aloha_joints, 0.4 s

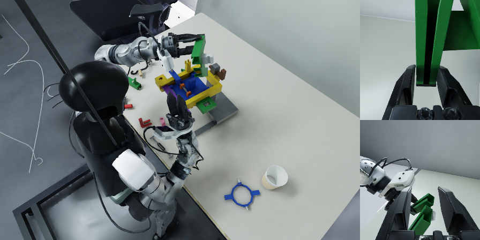R joints -23 -13 2 -20 -6 -54 6, 198 -64 339, 9 45 89, 4 -89 44, 33. L joints -89 61 -38 -24 -5 27 -17, 336 -3 403, 70 -68 21, 8 -21 -97, 26. Camera -35 -357 824, 34 40 -85, 76 -65 0
[-1.560, 1.067, -0.671, -0.413, -0.093, 0.475, -0.295, 0.32, -0.403, -0.223, 0.028, -0.344, -0.110, -0.940, 0.105, 0.40]

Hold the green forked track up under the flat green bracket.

[-1.437, 0.998, -0.462, -0.276, -0.500, 0.322, -0.429, 0.00, -0.406, -0.212, 0.042, -0.338, -0.114, -0.946, 0.101, 0.41]
